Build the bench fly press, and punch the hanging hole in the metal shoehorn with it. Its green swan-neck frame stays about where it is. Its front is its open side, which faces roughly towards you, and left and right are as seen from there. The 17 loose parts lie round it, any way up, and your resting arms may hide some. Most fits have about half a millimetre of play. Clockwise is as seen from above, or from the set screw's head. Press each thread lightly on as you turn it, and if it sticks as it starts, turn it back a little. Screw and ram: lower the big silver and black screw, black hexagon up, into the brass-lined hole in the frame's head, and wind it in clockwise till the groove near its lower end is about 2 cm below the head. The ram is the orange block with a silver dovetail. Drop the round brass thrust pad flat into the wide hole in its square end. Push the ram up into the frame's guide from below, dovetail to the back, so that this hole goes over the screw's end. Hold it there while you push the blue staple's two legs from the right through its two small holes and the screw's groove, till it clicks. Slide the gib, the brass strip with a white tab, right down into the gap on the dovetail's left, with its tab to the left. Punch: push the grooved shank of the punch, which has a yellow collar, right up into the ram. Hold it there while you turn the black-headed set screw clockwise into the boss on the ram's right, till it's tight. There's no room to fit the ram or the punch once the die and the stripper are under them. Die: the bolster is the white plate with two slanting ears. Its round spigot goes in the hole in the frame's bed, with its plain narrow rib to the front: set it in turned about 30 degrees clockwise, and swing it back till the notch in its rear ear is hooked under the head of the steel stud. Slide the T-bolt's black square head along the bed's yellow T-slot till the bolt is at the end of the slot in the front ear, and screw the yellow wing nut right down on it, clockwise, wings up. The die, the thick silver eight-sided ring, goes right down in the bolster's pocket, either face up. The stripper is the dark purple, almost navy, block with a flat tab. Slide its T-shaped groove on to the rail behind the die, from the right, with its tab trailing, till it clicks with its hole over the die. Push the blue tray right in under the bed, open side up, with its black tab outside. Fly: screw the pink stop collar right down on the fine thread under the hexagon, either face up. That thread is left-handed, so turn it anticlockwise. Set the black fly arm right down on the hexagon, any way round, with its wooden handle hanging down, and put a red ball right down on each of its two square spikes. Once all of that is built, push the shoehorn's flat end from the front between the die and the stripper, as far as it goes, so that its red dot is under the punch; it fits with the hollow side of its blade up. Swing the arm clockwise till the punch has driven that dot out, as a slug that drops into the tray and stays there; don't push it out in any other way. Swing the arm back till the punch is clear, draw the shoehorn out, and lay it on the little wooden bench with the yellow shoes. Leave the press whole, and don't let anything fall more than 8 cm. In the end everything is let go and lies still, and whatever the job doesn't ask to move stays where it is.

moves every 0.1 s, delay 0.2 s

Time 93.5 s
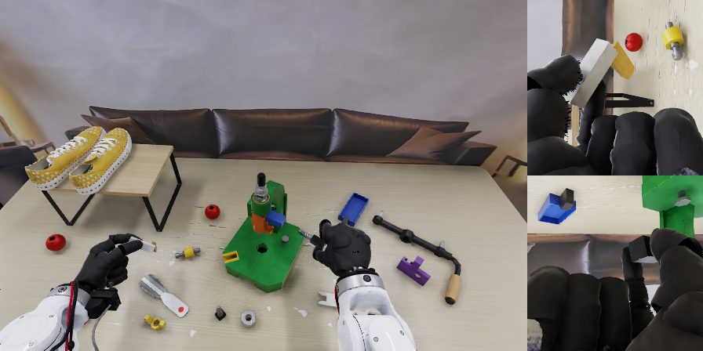C544 R528638343450569552447523418015e556613211 L427632341569470566468569565014e435613211

R492496499 L515489506497500492490
R499497500 L525484509494501489490
R499498500 L524482509496501491490
L523484510493502495490
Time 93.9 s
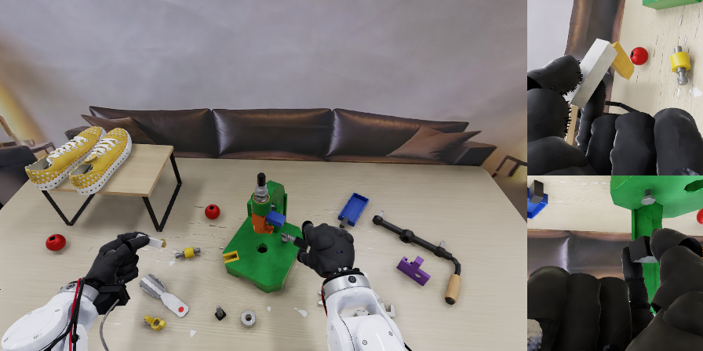C544 R519637341445569548456525414015e557613211 L433629343563463568479577561014e439613212

L527484512488503497490
L526481512491503498490
L526480513492503498490
L529483514489503498490
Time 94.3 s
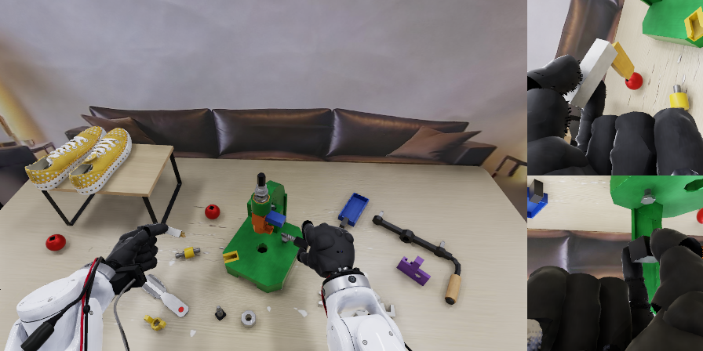C544 R519637341445569548456525414015e557613211 L444624346562468571487586550014e443614218

L530480516490503498490
L530483516495503497490
L518488511496502499490
L519491510491503499490e408495526
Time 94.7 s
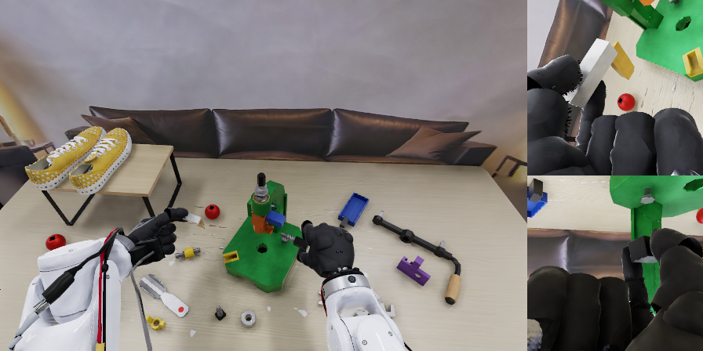C544 R519637341445569548456525414015e557613211 L455618351565477573492593537014e443615227

L523492513486504502490e402488545
L523495510487504503490e425486543
L529497511484505503490e448484551
L532497514484505503490e469483557
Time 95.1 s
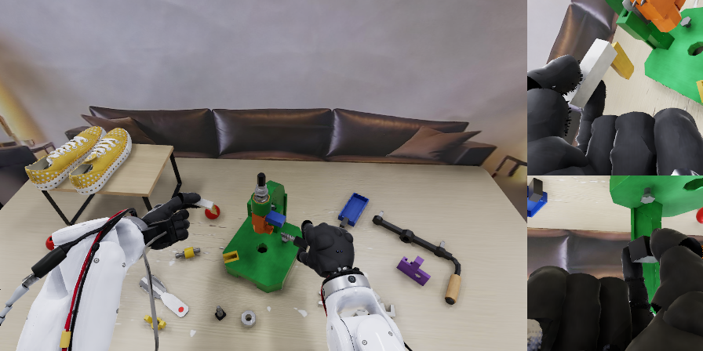C544 R519636341445569548456525414015e557613211 L462613356565476573498594533014e429615235

L533491517487505502490e488484557
L522489515493503502490e496488540
L516491513496501501490
L514494511495501500490
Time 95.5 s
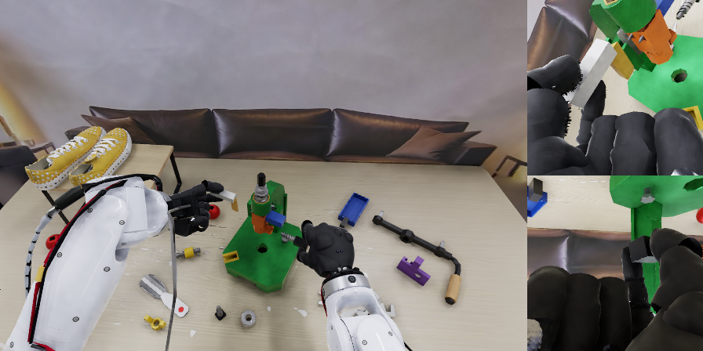C544 R519636341445569548456525414015e557613211 L473612360569490572499599515014e418610251

L516492509495502499490e499489524
L512493509497501500490e490486523
L507496508498500502490
L507497505498501500490
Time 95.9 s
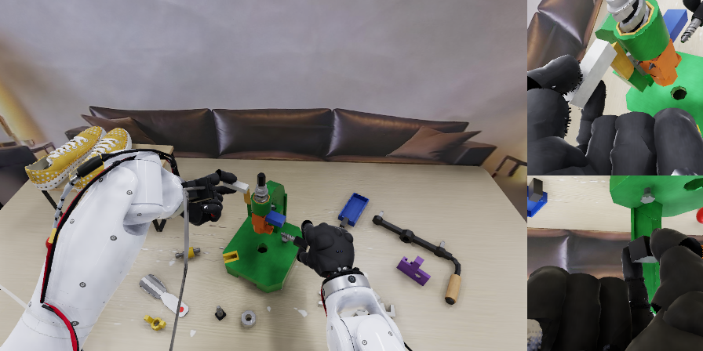C544 R519636341445569548456525414015e557613211 L480609363571495570500600507014e420607261

L507496505498501499490e489488514
L506497505e485485515
L504497505499500502490
L506498504498500501490
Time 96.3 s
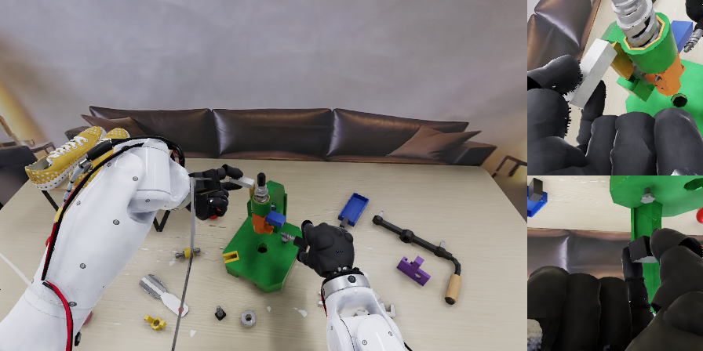C544 R519636341445569548456525414015e557613211 L483608366572497570500600504014e416603267

L504497503e489488511
L502498502e487489508
L498500501
hold
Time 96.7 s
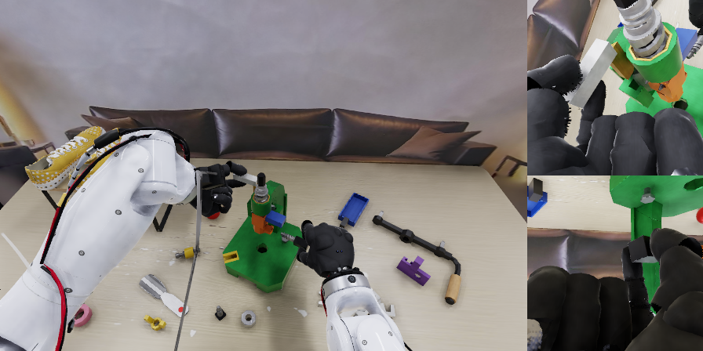C544 R519636341445569548456525414015e557613211 L485607367572499570500600502014e414599271

hold
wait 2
L499503501495503499490
L498505501491506499490
L497504503495504500490e487484511
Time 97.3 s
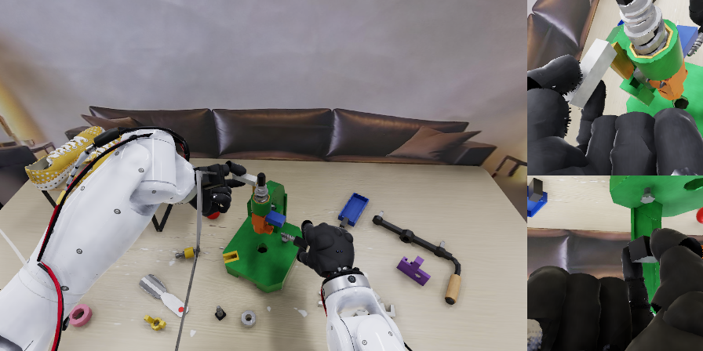C544 R519636341445569548456525414015e557613211 L485607366572500569500600500014e412597272

L498504502e483485507
L498506501
L500505500
L500504500e489489504
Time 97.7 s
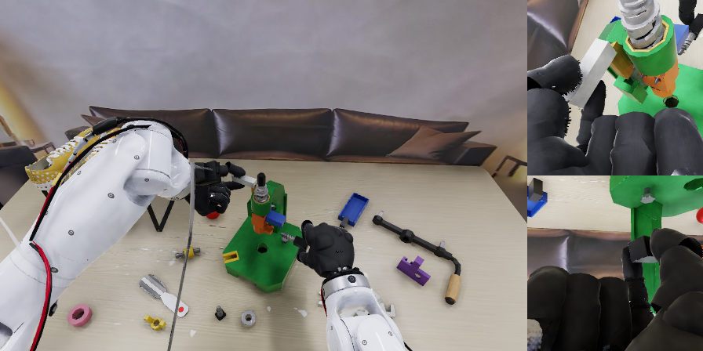C544 R519636341445569548456525414015e557613211 L484609367575503566501600495014e408593275

L500504500e486486505
L498504501
L499504501
L499504501
